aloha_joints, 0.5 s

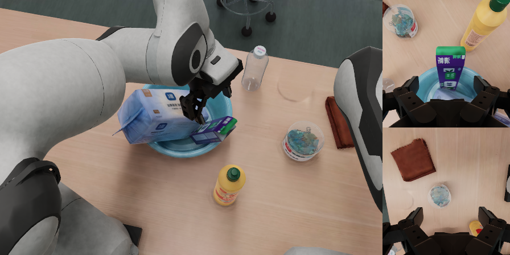R joints 0 -40 -1 -153 -1 113 44, 332 -258 321, -1 0 -100, -100 0 1, 85. L joints -22 -17 0 -151 -26 128 70, 338 42 222, -17 -30 -94, -86 50 0, 85. Camera -59 11 1061, 37 8 -92, 21 -98 0
[-0.393, -0.299, -0.004, -2.637, -0.453, 2.240, 1.223, 1.00, -0.004, -0.695, -0.018, -2.668, -0.010, 1.964, 0.768, 1.00]

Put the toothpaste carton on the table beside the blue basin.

[-0.423, -0.264, -0.008, -2.682, -0.504, 2.319, 1.263, 1.00, -0.004, -0.695, -0.018, -2.668, -0.010, 1.964, 0.768, 1.00]
